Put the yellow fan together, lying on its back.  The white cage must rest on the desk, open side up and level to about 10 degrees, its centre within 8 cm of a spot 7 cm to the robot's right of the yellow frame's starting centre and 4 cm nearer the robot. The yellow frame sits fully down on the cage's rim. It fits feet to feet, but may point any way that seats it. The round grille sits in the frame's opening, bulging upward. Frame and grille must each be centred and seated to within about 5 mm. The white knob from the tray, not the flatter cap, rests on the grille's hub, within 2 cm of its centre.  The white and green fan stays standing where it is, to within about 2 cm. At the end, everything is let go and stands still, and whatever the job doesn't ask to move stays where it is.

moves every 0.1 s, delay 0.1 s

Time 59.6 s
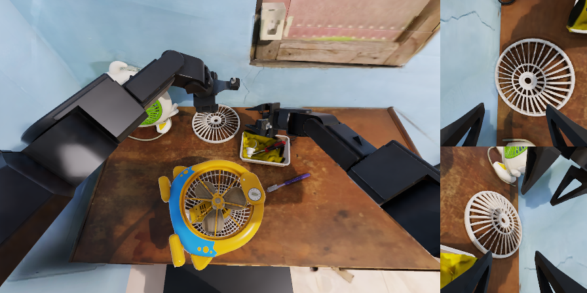C559 R521631353418539542500426568050e599586271 L495626365525591534503534406071e431569295

hold
L502512491
L503524483
L503524482
L503523482
L504523482
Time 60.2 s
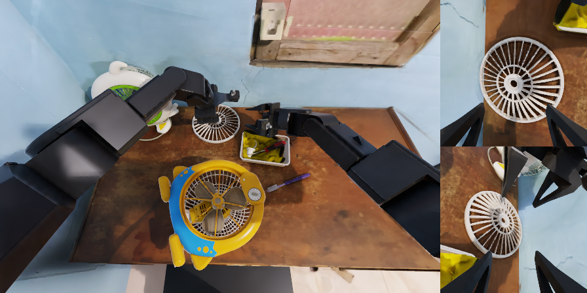C559 R521631353418539542500426568050e599586271 L495634360525591532505532405071e431574292

L504518485
L503524481
L502521486
L503520486
L502515489
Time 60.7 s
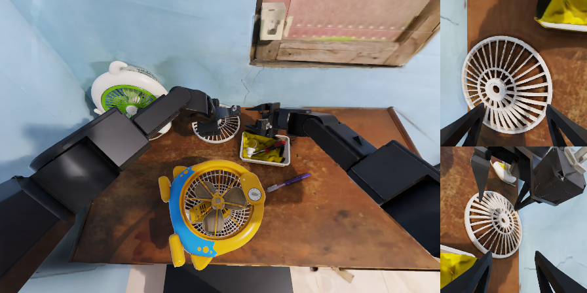C559 R521631353418539542500426568050e599586271 L496644353526591533505533406071e430579287

L501512495
L501511500
L501512498
L501514498
L504513499
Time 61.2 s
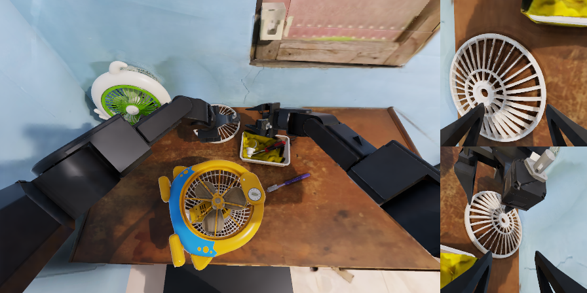C559 R521631353418539542500426568050e599586271 L496648352526590534504534406071e431580286

L503512499
L507510499
L510508500
L511508500
L511505500
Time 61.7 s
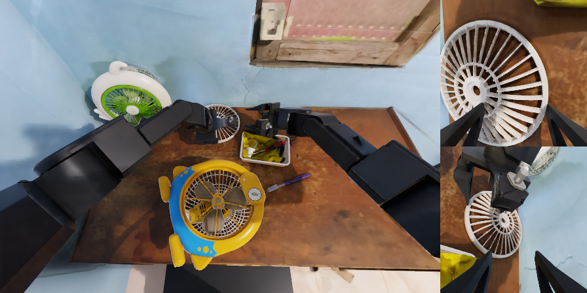C559 R521631353418539542500426568050e599586271 L494653353525591534505534406071e431580286

L511502499
L511500499
L512499500
L512499500
L512499500
L510500499
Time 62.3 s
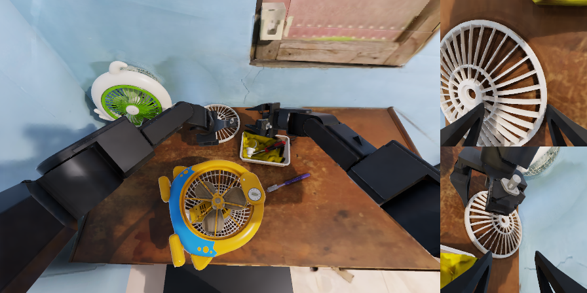C559 R521631353418539542500426568050e599586271 L495654352525591533504533406071e432581287

L504500500
hold
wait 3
L499499505
L497499509
L496499512
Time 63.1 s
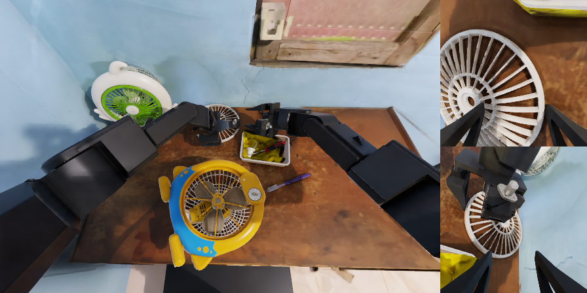C559 R521631353418539542500426568050e599586271 L496654353525591533503534406071e434580287

L497499512
L497498511
L496498511
L494494510502497500500
L492489510502497500500
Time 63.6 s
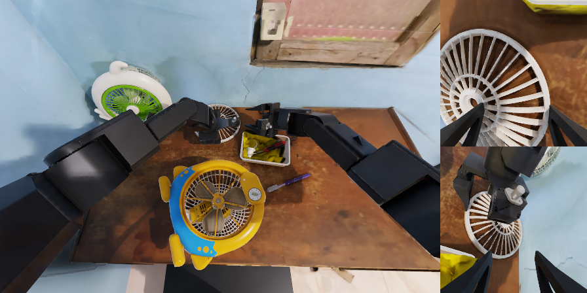C559 R521631353418539542500426568050e599586271 L497654354526591531501532405072e435579289

L492483509503498500500
L495477509503498499500
L494470511502498498500
L492467513502498498500
L491462516503498498500
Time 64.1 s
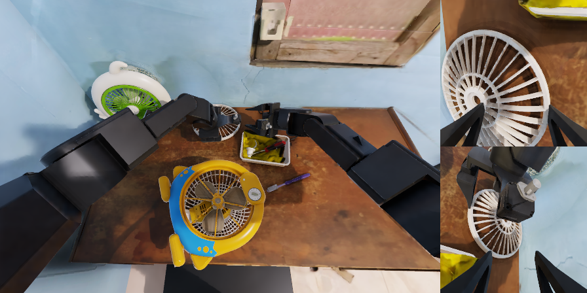C559 R521631353418539542500426568050e599586271 L497650354524592530501531405071e434578290

L492458518503498498500
L491455523503498498500
L490455525503498499500
L488460528504497499500
L488463530504497499500
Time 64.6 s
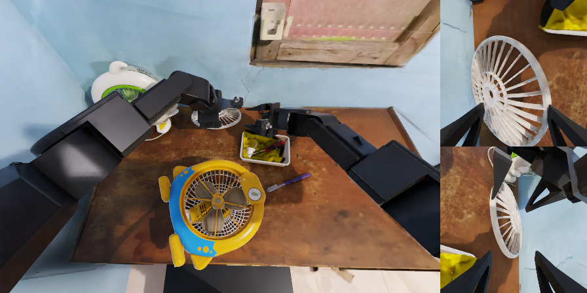C559 R521631353418539542500426568050e599586271 L498633359526592530499532405071e432573293

L488476522502496499500
L487489515501495499500
L487500507500496500500
L487504504500496501500
L487503504500496501500
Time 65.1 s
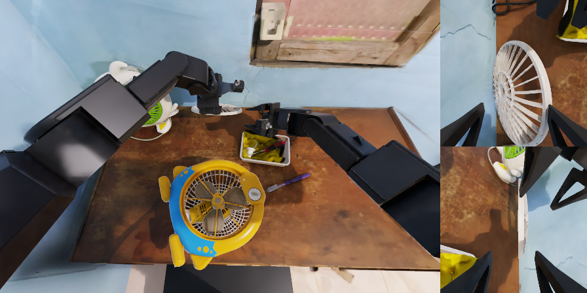C559 R521631353418539542500426568050e598586271 L498626363527590533499534406071e432569296

L487503504500496501500
L488502505500496500500
L488503504500496500500
L488503505500496501500
L488502505500496501500
L488503504500496500500
L488503504500496500500
L488503504500496500500
L488502505500496501500
R496502505 L488502505500496501500
R493504510501500501500 L488502505500496500500
R487507517502500501500 L488503504500496500500
R485510519502500501500 L488503504500496500500
